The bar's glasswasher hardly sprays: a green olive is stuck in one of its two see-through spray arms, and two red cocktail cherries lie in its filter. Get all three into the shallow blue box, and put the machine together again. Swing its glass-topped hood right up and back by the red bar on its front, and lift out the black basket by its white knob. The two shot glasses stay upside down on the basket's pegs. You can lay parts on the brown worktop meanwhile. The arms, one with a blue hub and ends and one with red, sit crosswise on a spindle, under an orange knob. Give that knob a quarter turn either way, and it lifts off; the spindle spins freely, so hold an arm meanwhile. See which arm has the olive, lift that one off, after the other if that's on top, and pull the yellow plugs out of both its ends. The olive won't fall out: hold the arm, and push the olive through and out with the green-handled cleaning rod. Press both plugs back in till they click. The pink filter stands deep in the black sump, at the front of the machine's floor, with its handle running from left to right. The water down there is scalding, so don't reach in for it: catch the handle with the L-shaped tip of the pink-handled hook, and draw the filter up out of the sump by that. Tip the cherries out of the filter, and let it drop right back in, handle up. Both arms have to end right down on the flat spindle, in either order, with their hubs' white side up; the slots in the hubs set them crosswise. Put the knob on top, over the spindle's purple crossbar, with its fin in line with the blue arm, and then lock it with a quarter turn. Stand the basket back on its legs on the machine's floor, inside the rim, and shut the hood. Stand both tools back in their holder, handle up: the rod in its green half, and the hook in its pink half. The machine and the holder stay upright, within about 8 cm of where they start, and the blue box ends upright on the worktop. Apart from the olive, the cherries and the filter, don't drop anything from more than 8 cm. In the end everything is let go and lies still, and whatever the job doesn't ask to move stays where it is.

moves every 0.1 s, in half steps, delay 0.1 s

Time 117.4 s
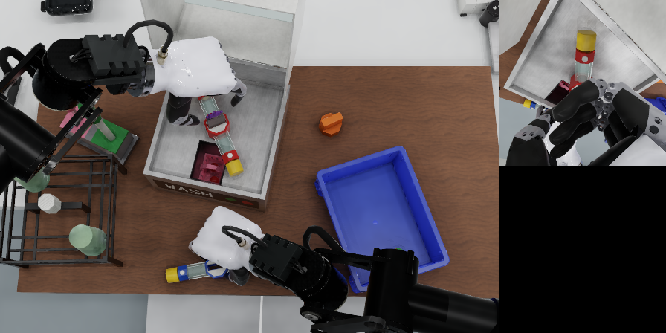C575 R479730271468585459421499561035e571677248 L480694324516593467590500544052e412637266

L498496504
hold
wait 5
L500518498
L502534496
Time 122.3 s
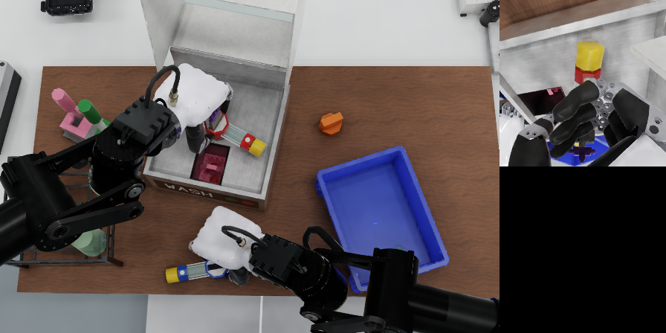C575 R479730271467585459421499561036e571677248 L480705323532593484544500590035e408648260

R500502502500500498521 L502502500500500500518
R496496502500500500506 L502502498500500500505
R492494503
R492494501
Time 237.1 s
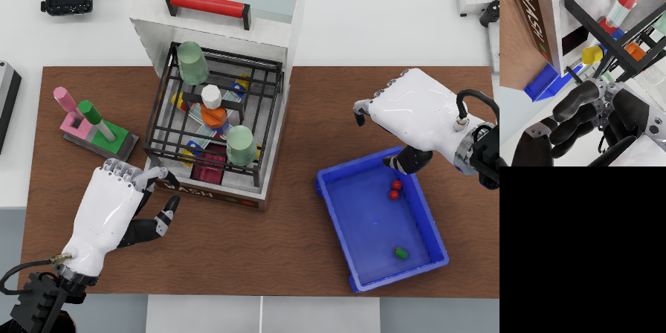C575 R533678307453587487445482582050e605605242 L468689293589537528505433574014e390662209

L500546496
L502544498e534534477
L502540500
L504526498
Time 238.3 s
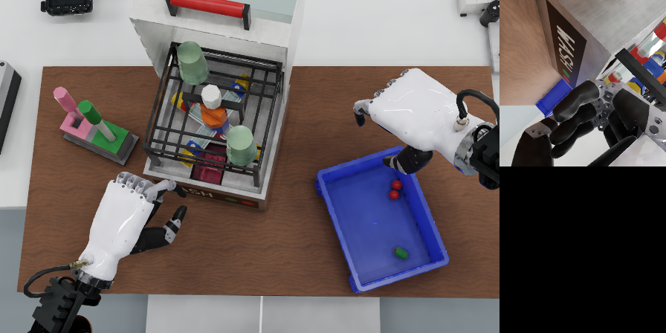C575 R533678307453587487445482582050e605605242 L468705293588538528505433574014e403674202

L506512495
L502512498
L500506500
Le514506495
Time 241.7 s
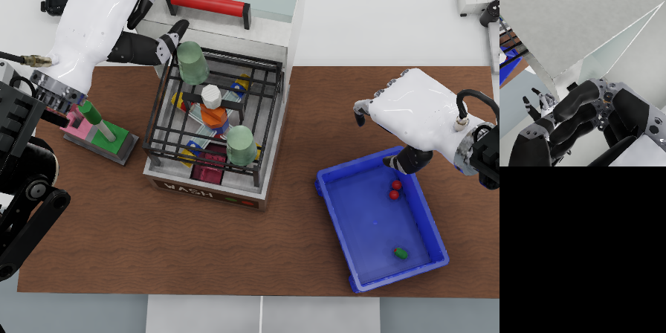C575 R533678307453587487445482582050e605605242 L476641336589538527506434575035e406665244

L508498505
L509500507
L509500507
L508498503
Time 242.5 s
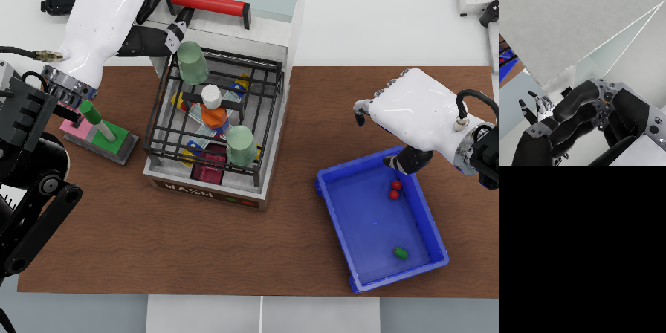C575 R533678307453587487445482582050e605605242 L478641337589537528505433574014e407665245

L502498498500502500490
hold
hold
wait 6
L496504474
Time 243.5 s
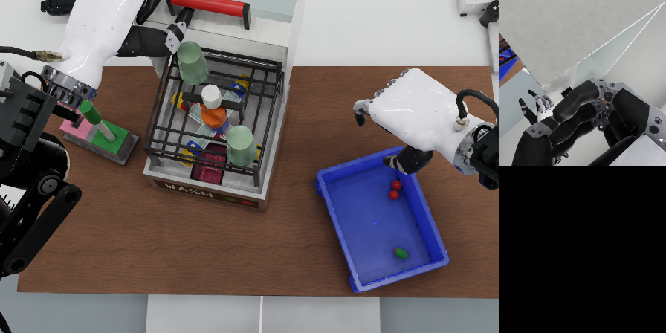C575 R533678307453587487445482582050e605605242 L478641337589537528505433574014e406665245

L492510451
L486518435
L486524431
L492516455
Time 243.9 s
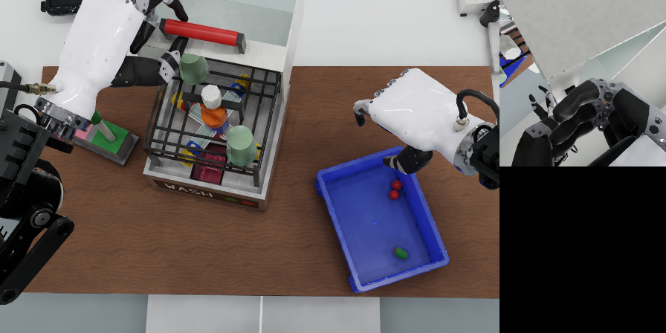C575 R533678307453587487445482582050e605605242 L476644328589537528505434575014e403667238

L492520457
L489528445
L492524457
L492528459500500500505
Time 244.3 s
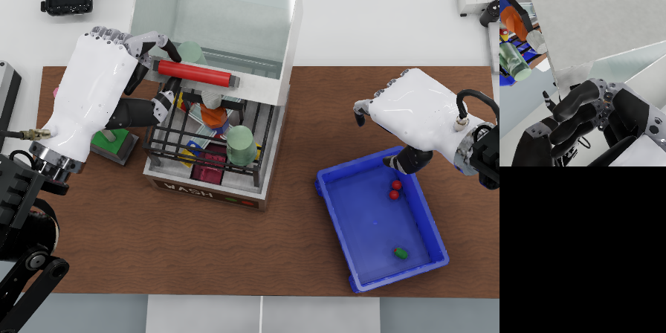C575 R533678307453587487445482582050e605605242 L474649319589537528505433575014e399668227

L489538449
L493528462
L493530464500502500507
L492540457
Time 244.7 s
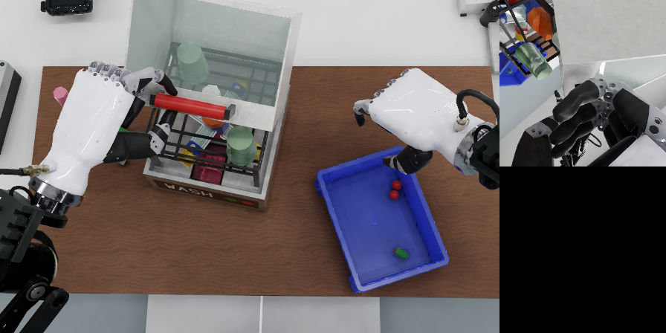C575 R533678307453587487445482582050e605605242 L472654311589537528505433574014e397669218

L490550453
L492552457
L492554461
L493556464
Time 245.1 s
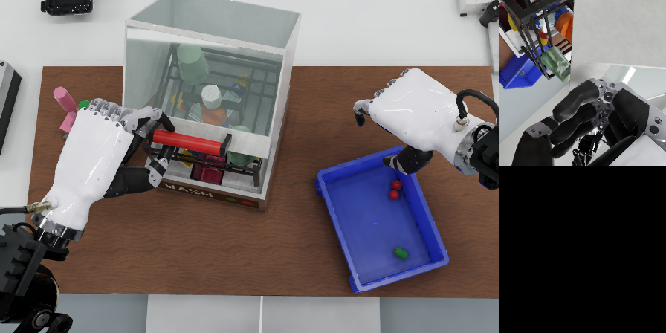C575 R533678307453587487445482582050e605605242 L470664303589537528505433574014e396668207

L493556468
L496556472
L496554476e502498480
L496552480e505500484
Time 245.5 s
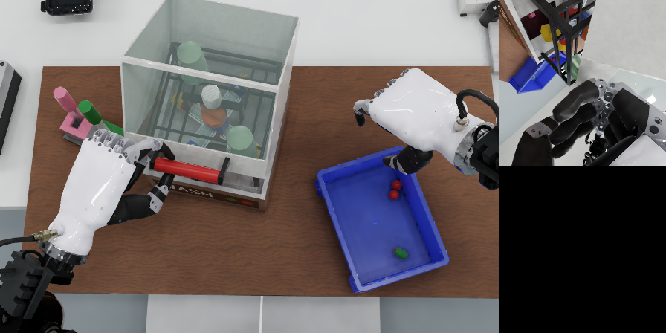C575 R533678307453587487445482582050e605605242 L469673297589536528505432573014e397668201

L496552482
L499552484
L499552488
L499552490
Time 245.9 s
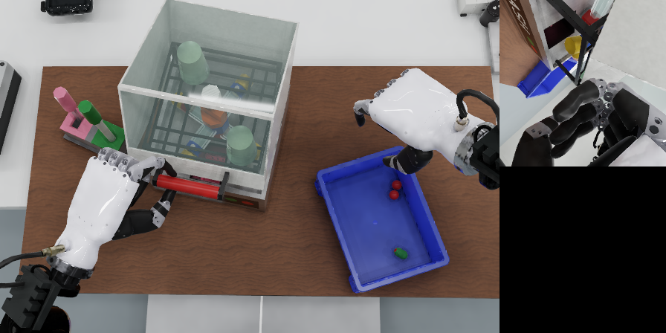C575 R533678307453587487445482582050e605605242 L468682294589536528505432573014e399669198

L499552492
L499552494e533522485
L500550496e537524485
L502550498
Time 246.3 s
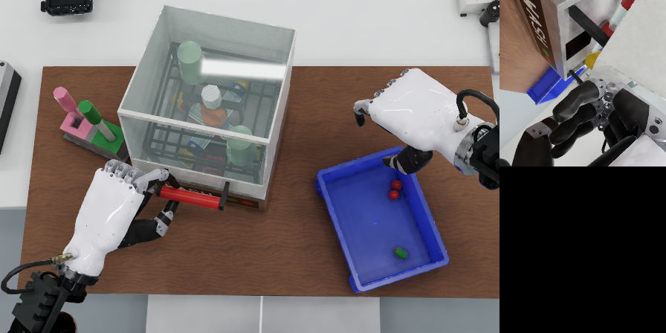C575 R533678307453587487445482582050e605605242 L468692293589537527506432573013e403672197

L502546500
L502542502
L502524502e526514496
L502520502e528514494
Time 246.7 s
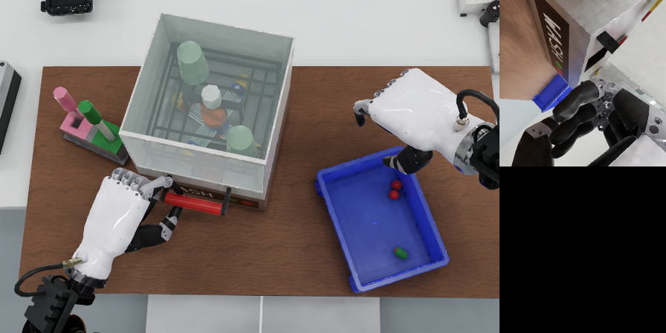C575 R533678307453587487445482582050e605605242 L468700293589537527506433574013e407675197

L502522502
L502522502
L502518502
L502516502
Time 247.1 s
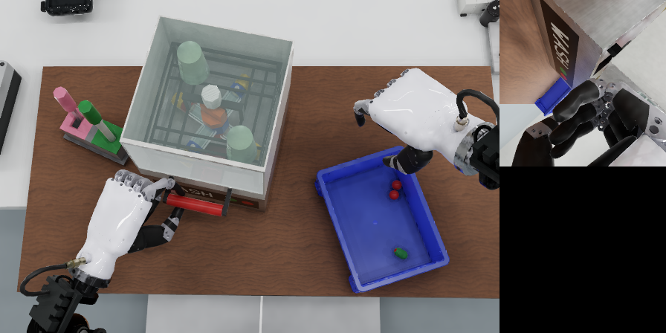C575 R533678307453587487445482582050e605605242 L468704293589537527505433574013e410677197

L502514502
L502512502
L502510502
L502510502
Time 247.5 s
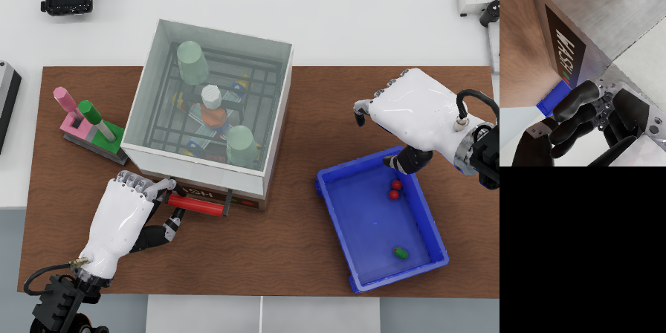C575 R533678307453587487445482582050e605605242 L468706293589537527505433574013e411677198

L502512502
L502512502
L498508498
L498508498
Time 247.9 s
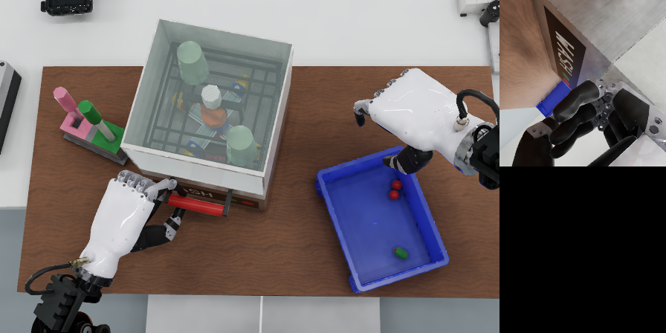C575 R533678307453587487445482582050e605605242 L468706294589537527505432573012e412678198

L498508498
L498506498
L498508498
L498508498
L498508498
L498508498
L498508498
L498506498
L493496491498498500534
L486486483498498500534
L470482477498500502517
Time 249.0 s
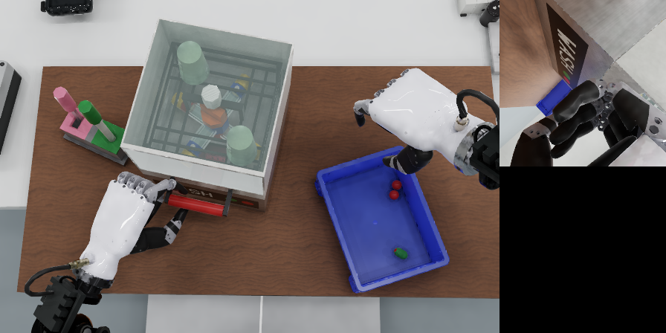C575 R533678307453587487445482582050e605605242 L468706292589536527505433574029e411677197

L459484471498500502505
L453484468
L453482472e481474468
L466488481e490482475
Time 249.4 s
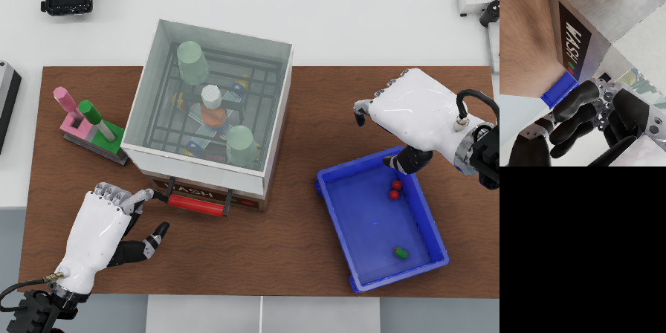C575 R533678307453587487445482582050e605605242 L460701287589537527505433574037e406672192

L475492484
L473488486
L475490488
L481492490
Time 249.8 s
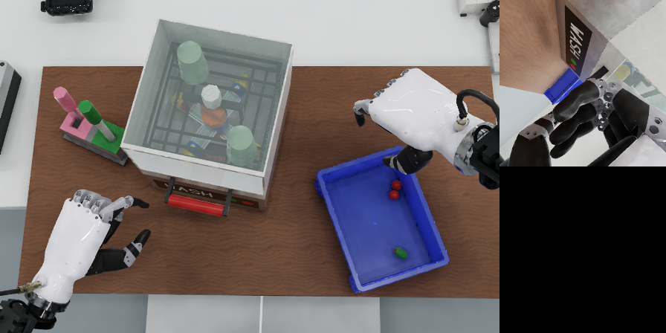C575 R533678307453587487445482582050e605605242 L455699284589537527505433574037e404669188

L483494491
L488494495
L490496497
L490496497
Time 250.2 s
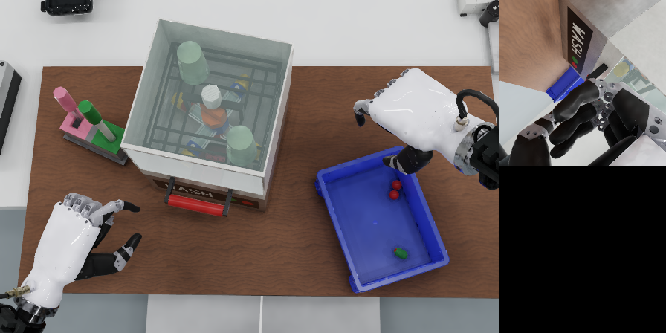C575 R533678307453587487445482582050e605605242 L452697283589537527505433574037e402667187

L490496495
L488494495
L488494495
L492498497
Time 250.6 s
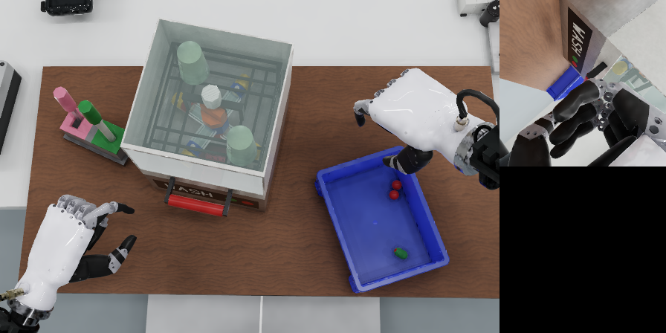C575 R533678307453587487445482582050e605605242 L451696282589537527505433574037e402666186

L496500498
hold
hold
hold
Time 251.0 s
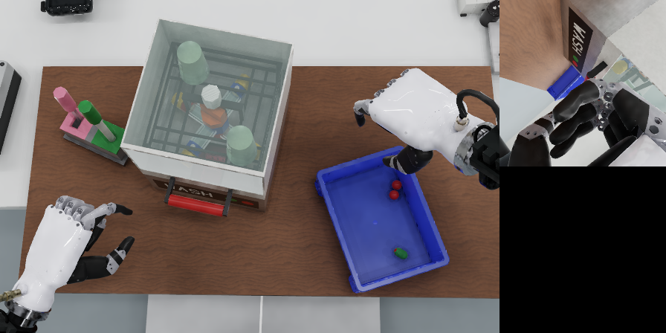C575 R533678307453587487445482582050e605605242 L450696282589537527505433574037e401666186

hold
hold
hold
hold
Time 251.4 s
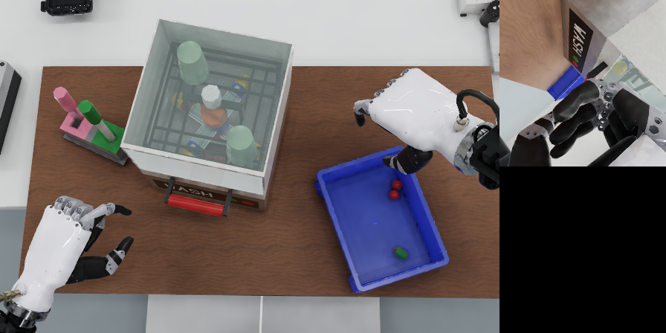C575 R533678307453587487445482582050e605605242 L450696282589537527505433574037e401665186

hold
hold
hold
hold
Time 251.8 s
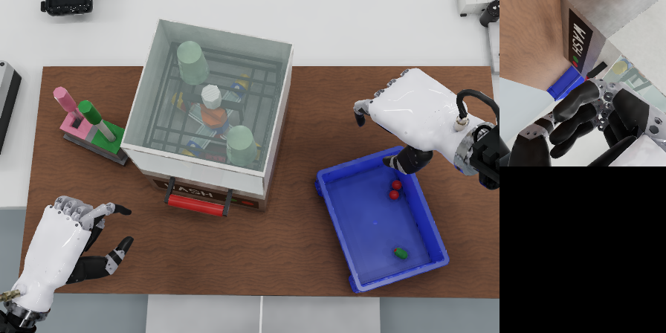C575 R533678307453587487445482582050e605605242 L450696282589537527505433574037e401665186

hold
hold
hold
hold
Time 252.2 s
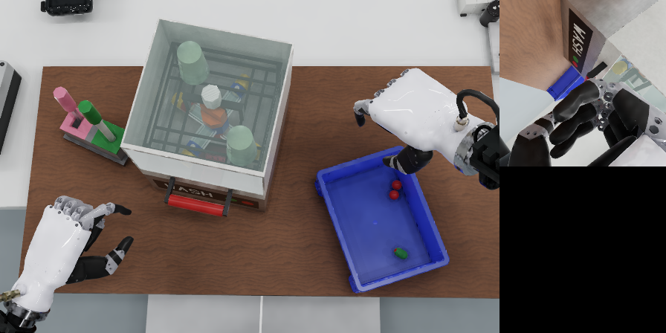C575 R533678307453587487445482582050e605605242 L450696282589537527505433574037e401665186

done
